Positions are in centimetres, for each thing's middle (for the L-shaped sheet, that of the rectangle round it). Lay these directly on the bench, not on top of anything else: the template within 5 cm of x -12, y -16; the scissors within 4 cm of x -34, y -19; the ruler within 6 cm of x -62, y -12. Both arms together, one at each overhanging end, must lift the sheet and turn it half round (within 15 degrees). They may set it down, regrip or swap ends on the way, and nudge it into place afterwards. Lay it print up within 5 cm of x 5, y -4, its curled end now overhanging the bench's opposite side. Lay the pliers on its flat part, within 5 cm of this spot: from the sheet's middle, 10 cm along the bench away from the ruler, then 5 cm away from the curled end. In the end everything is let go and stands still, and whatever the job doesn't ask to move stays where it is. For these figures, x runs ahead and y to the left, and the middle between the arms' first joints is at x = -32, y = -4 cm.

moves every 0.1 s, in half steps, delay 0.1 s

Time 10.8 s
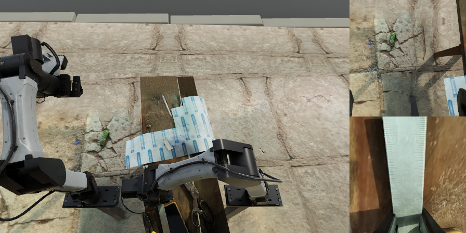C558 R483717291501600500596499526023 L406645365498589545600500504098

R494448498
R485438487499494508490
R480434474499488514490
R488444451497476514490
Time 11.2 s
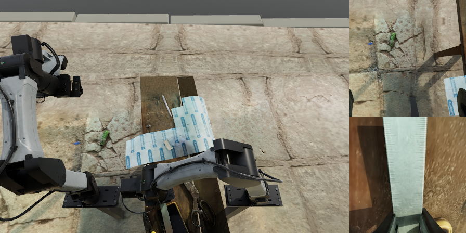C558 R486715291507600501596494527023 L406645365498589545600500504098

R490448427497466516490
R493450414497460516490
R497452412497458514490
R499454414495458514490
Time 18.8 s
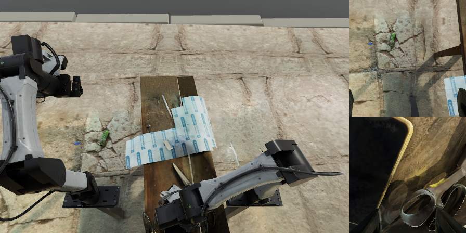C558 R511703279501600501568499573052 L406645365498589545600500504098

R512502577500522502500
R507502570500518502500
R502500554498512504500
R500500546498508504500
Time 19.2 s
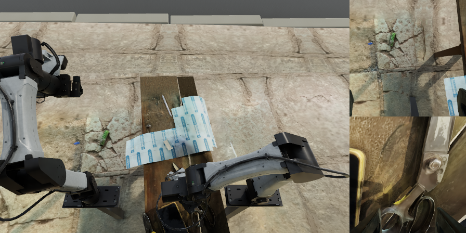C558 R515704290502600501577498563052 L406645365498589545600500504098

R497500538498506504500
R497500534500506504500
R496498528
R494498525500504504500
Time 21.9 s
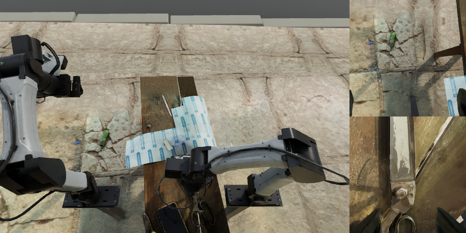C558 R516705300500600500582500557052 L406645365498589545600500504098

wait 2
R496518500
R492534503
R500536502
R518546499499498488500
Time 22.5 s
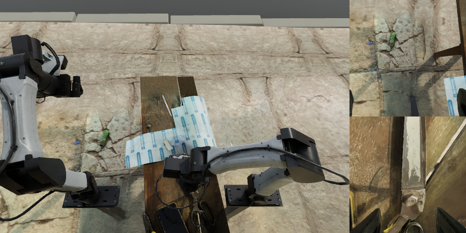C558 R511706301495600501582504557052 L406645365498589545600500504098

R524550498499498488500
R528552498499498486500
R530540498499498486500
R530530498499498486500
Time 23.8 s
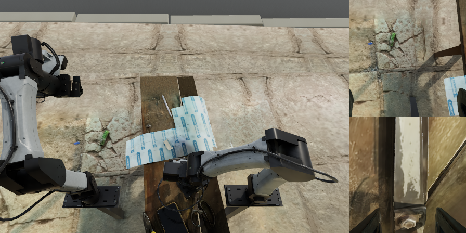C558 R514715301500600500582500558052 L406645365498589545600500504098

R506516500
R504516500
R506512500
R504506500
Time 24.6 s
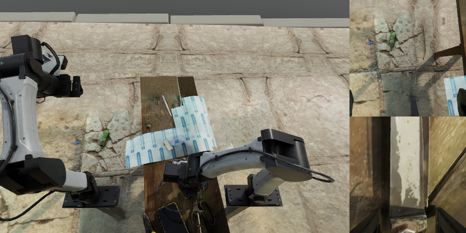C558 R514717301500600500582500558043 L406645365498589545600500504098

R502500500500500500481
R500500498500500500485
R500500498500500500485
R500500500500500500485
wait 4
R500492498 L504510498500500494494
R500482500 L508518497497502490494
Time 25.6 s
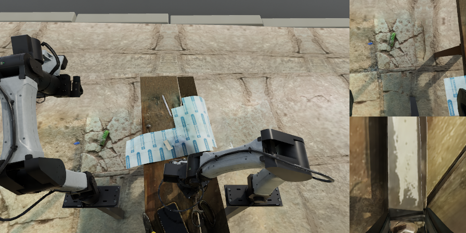C558 R514717301500600500582500558031 L406645365499589545600500504096

R506468496 L517540493496504476480
R509454489 L525552490497506466483
R522452474 L537564485495508458481
R525456460501504512490 L545564484496510454488
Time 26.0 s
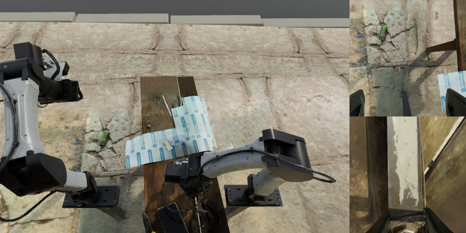C558 R519715299505600500581495558031 L407655363511591539599486505071

R536470453501506512490 L549562484498512450493
R550486452500508506490 L549562486498512448500
R536504467500510506490 L551560486498512448500
R519516480498510506490 L551560488498512448500
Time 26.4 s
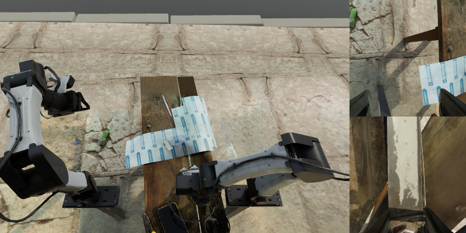C558 R526714292503600501580497560031 L412666360531589534594466505064

R503514492498510506490 L549564490496512448500
R492506495499508508490 L547568490494512446500
R490496495499506508490 L547568490492512446500
R490496495500504506490 L545566490494512448500
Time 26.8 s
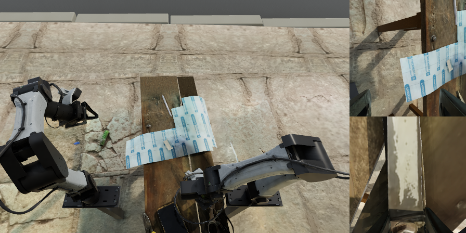C558 R529717291503600501582497557031 L418679357554580526582443505064

R490496495500504506490 L544564493494512448500
R492496497500502506490 L543564491494512448500
R492496495498502506525 L542564493492512450500
R492496495498502504525 L540564493492510450500
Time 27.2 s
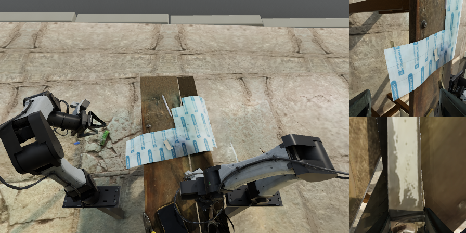C558 R528717291502600501582498557038 L425693353576564513563423510064

R494494494498502504517 L540564495494510452500
R496494498 L540564495494510452500
R496496500 L538560499495510456500
R496496500 L534554503497508460500
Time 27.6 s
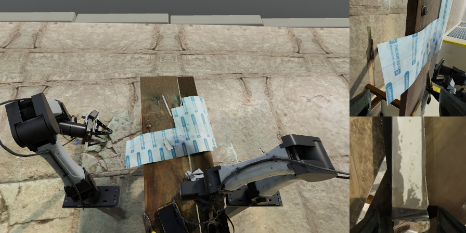C558 R528717291502600501582498557054 L430705352588547504546413516064

R496496500 L531538508500508470500
R498496500 L523528514506506477500
L519522517509502483500
L517520515505502486500
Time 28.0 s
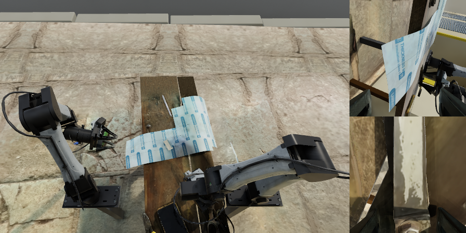C558 R527716291500600500583499556054 L434714350595532497532407519064

L515518513503500488500
L513516513505500492500
L511510511505500492500
L509512511506500494500
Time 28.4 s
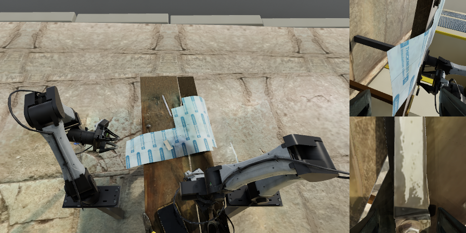C558 R527716291500600500583499556054 L436716350596528495529406520064

L509514511506500496500
L511514509504498496500
L511512511504498496500
L509506509
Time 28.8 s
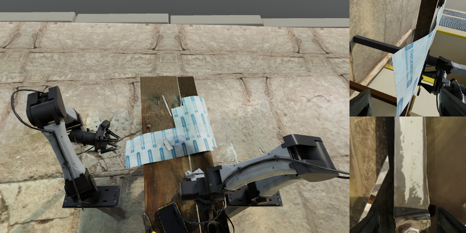C558 R527716291500600500583499556054 L437718351596527495528406519064

L507504509
L505502510
L505502510
L505502510
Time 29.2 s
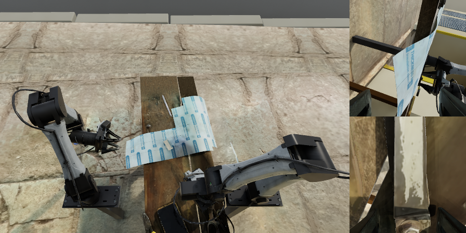C558 R527716291500600500583499556054 L437719351596527495527406520064

L503502508
L500500506
hold
hold
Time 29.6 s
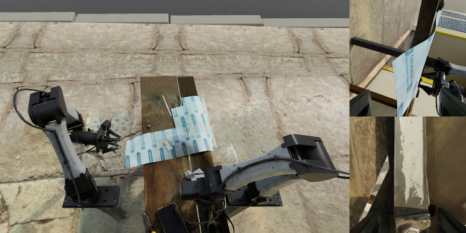C558 R527716291500600500583499556054 L438719352597526496526405519064

hold
hold
hold
R498494500 L514504499
R498486500 L528506500
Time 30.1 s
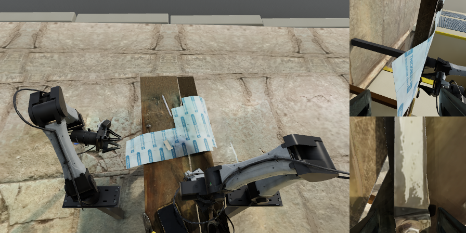C558 R527716291500600500583499556054 L438719352597526497526405518064

R498470500 L542506497
R496456498 L548502492492498499500
R489452507 L546496492490496499500
R481454514 L544490495488494499500
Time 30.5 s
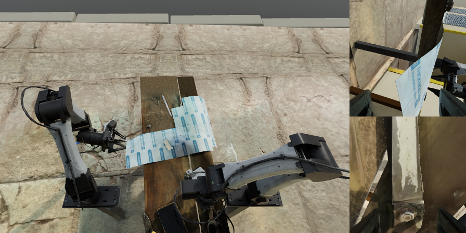C558 R528712291501600500583499556054 L444723352596527495528405513064

R472466532500500502495 L538484497490494499500
R464474551500500502495 L532482499490492497500
R459484563502498500492 L520482500490492497500
R459492569502496496492 L510480501490494497500
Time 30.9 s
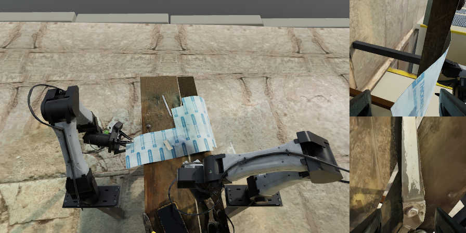C558 R523705296498600500585502553049 L450724351596527495528405514064

R457496572502494496494 L502480502494496498500
R458496574500492496500 L500482502
R458496574500492496500 L500482502500496500495
R458496574500492496500 L500482502498496500495
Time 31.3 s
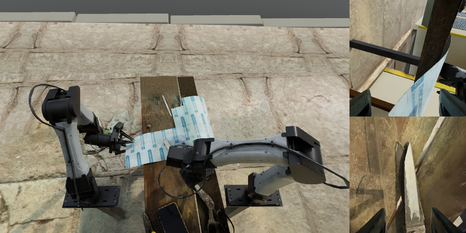C558 R514703310498600500586502550043 L451723352596526495527405517062

R457496572500494496500 L500484500498498500492
R457498572500494496500 L500492500500498500492
R457502572500494496500 L500498496500500500492
R458504574500496496500 L500498496500500500492
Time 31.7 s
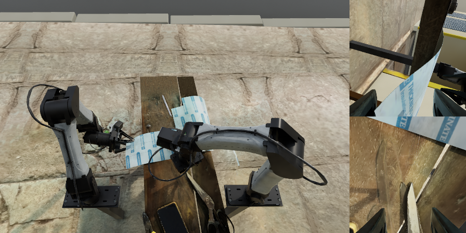C558 R507701320498600500587502550043 L451722352596526496526405518052

R458510574500496494500 L500500500500500500492
R458514576500496494500 L500500500500500500492
R461516571500496494500 L500500500500500500492
R467516565 L500500500500500500492
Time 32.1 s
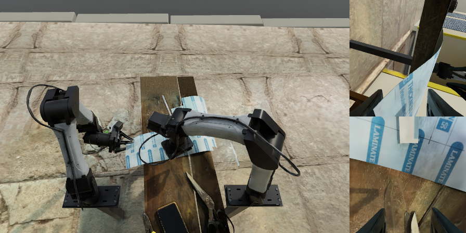C558 R498701334498600500587502548043 L451722352596526496526405518039

R474516552500496496500 L500500500500500500492
R479516544 L500500500500500500492
R487516537 L500500500500500500492
R489516533498498494500 L500500500500500500492
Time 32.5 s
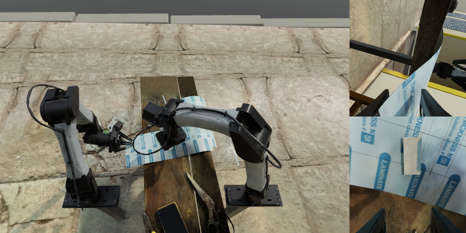C558 R493702340498600501587502549043 L451722352596526496526405518029

R492518529498498494500 L500500500500500500492
R492518525 L500500500500500500492
R495518518 L500500500500500500492
R495518518 L500500500500500500492
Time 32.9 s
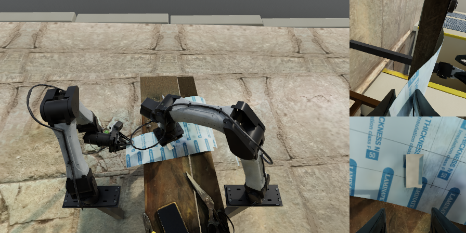C558 R491702344498600501587502548043 L451722352596526496526405518017

R497518518 L500500500500500500494
R496518520498500494500 L500502498500500502495
R499518516 L500502498500502502495
R501518512 L498504498500502502495
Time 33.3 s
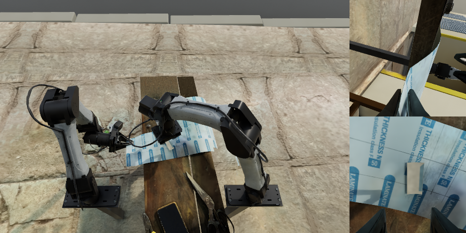C558 R489702347498600501588502548043 L451721352597525498525405519004

R505518508 L498508496
R505516508 L498508496
R505516508 L498508496
R504518506 L498508496
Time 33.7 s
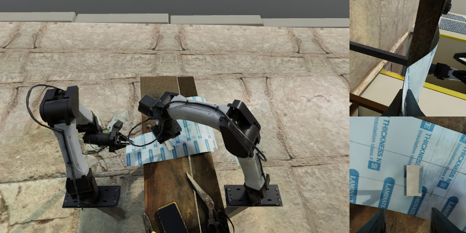C558 R489702347498600500588502548043 L451721352597525498525405519003

R504516504 L498508496502504504506
R502510502 L498506498
R502502502 L498506498
L500504500
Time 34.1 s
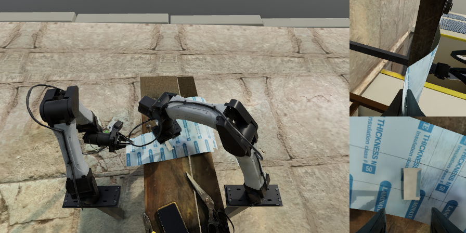C558 R490704347500600499587500549043 L451721352597525497525405519003

hold
hold
hold
hold
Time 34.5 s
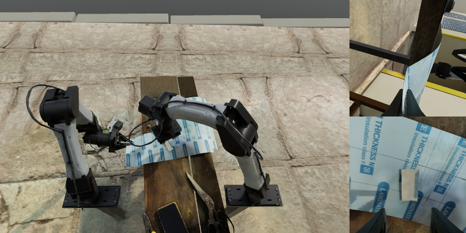C558 R490704347500600499587500549043 L451721352597526497526405519003

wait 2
R504522500502502500500
R506540500502504500500
R514550497
R519552492498506494500
R518548495498506494500
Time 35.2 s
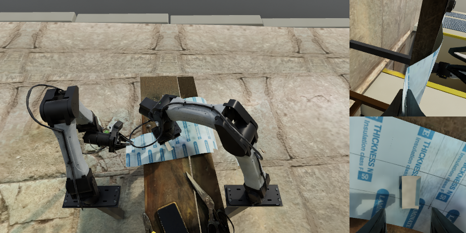C558 R490708348499600500587501548043 L451721352596526496527405518003

R516546495498504494500
R515542493498504494500
R515538493498504496500
R513530493498504496500
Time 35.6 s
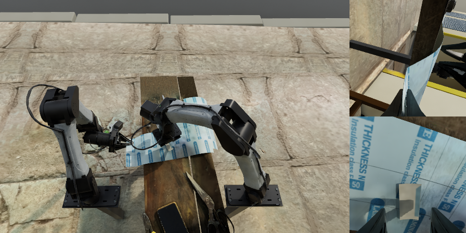C558 R490713348499600500588501548043 L451721352596526496527405518003

R513524493498504496500
R513520493498504496500
R513518493498504496500
R513518493498504496500
R513518493498504496500
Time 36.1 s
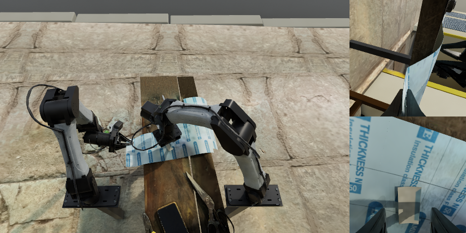C558 R490714348499600500588501548043 L451721352596526496527405518003

R509520493
R506520496
R504518498
R504518498
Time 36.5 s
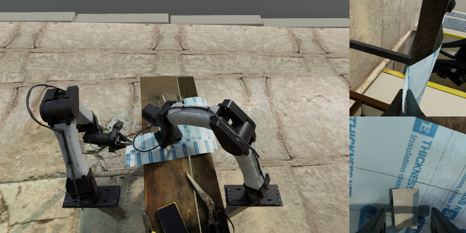C558 R491716347500600499588500547043 L451721352596526496527405518003

R502512498
R502508498
R502508498
R502506498
R502506498500500498473
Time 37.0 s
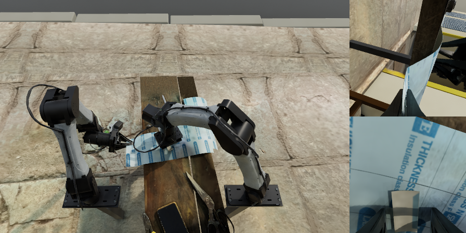C558 R491717347500600499588500547043 L451721352596526496527405518003

R502506498500500498473
R502506496498500498487
R502506496498500498495
R502506496498500498495
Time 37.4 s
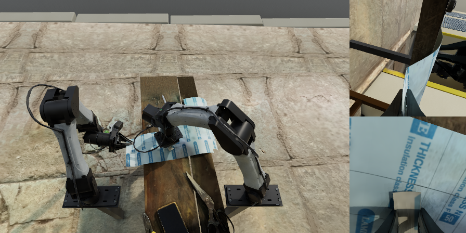C558 R491717348500600500588500547021 L451721352596527496527405518003

R502506496498500498495
R502504496498500498505
R502504496
R500504496
R500504498
R502504498
R500504498
R500504498
R500504498
R500504498
R500504498
R500504498
R500504498
R500504498
R500496498
R500488498
R498470498
R498452500
R496438502 L502492500
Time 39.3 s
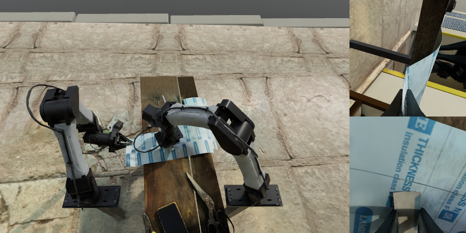C558 R494717346505600497589497546021 L451721352596526496527405518003

R487426509507500509500 L506484502
R501430510507500513500 L514466505504498500500
R517432509509500515500 L523446508
R537434505509498515500 L535432515504498500500
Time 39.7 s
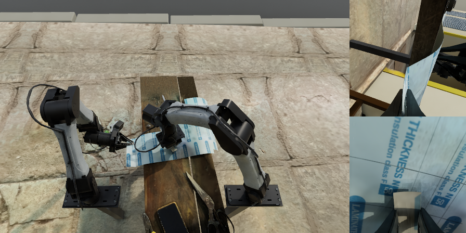C558 R497714345507600496589496546021 L452719352596528495528405515003

R548440504509498515500 L546430520
R552448502509496515500 L558440527494494494500
R552454502509494515500 L568446529483490493500
R552454502509494513500 L574448526473490492500
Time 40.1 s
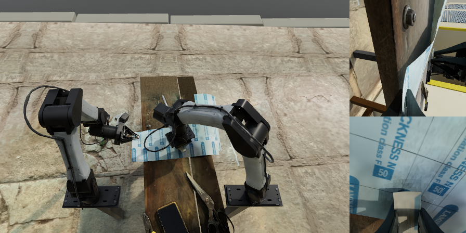C558 R508712343507600495590496544021 L461714359595531497531405499003

R550456502509494513500 L574450522463490493500
R550458504509492513500 L570456521459490493500
R550460502509492513500 L564462521459490495500
R548464504509492513500 L551468532462490497500
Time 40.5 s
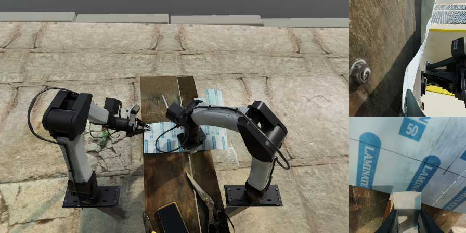C558 R517711342507600495590496543021 L473709365596529498529404500003

R546468504511492513500 L538474547466492499500
R531486506511492513500 L523478568476492498500
R515498507511492513500 L514488571482494499500
R503500508509492511500 L506496554484496499500
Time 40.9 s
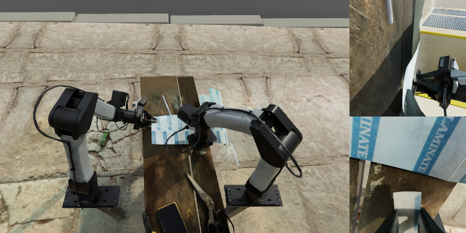C558 R526712341505600495590498543021 L479706373596528498528405509003

R499498510509494509500 L503496544490498499500
R493494513509494509500 L501494540492498499500
R493496511509494509500 L499492536494498498500
R495496510507494508500 L499490532
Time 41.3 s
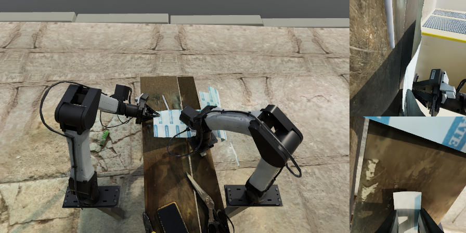C558 R526716341504600497590498544021 L481707381596529497529405514003

R495496508505494508500 L496492526
R495492510505496508500 L496492520
R495492510506496506500 L497492518
R493490511506496506500 L495492518
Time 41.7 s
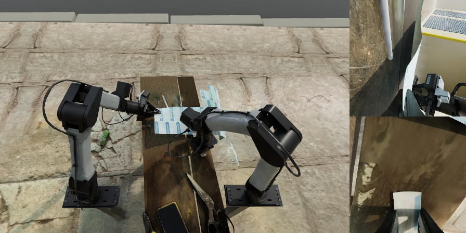C558 R527717341503600497590498545021 L481707384596529497529405513003

R493492509506496506500 L496492522
R493492509507496508500 L495492518496498496500
R493492509504496506500 L493492513496498496500
R493492509504496506500 L492492507496498496500
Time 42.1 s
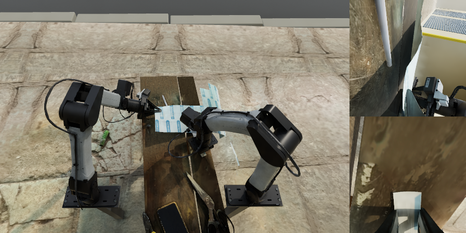C558 R527717341503600497590498545021 L482707386596529496529405513003

R493492509505496508500 L492492507496498496500
R493492509506496506500 L492492507496498496500
R493492509506496506527 L492492507496498496500
R493492509506496506527 L492492507496498496500
R499494510506496504516 L494492504496498496500
